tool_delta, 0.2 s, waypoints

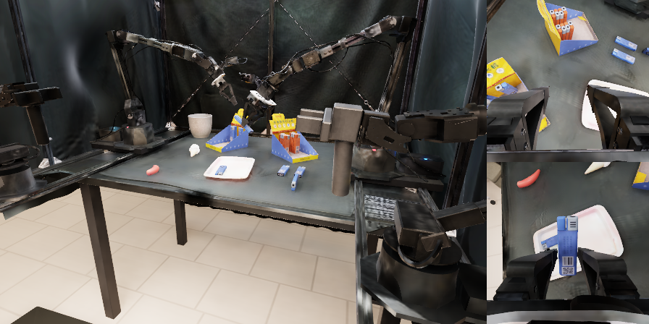R 10 185 964, -61 78 11, 47 25 85, 24. L -36 134 1152, 65 76 -6, 5 -12 -99, 46. Camera 350, 0 32 95, 100 0 0

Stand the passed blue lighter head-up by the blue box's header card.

R559539467496527477476 L518574474480519526501
